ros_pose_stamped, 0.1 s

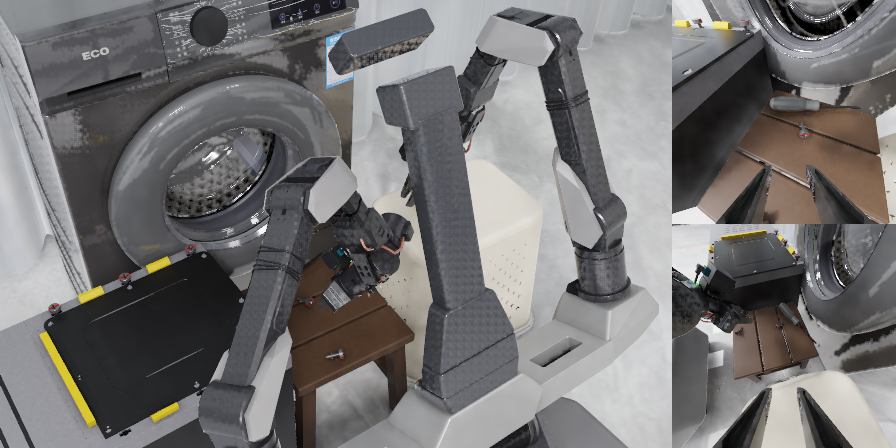R 313 -200 466, 14 44 -88, 95 -31 0, 19. L 269 11 350, 51 22 -83, 34 -94 -4, 27. Camera -581 575 1467, 61 -42 -67, -56 -83 0
right_pose: {position: {x: 0.3128, y: -0.2001, z: 0.4661}, orientation: {x: -0.786, y: -0.569, z: -0.195, w: 0.142}}
right_gripper: {position: 0.0187}
left_pose: {position: {x: 0.2690, y: 0.0106, z: 0.3501}, orientation: {x: -0.943, y: -0.160, z: -0.284, w: 0.069}}
left_gripper: {position: 0.0273}

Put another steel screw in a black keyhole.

right_pose: {position: {x: 0.3127, y: -0.2000, z: 0.4662}, orientation: {x: -0.786, y: -0.569, z: -0.195, w: 0.142}}
left_pose: {position: {x: 0.2846, y: -0.0164, z: 0.3115}, orientation: {x: -0.904, y: -0.186, z: -0.377, w: 0.077}}
left_gripper: {position: 0.0272}
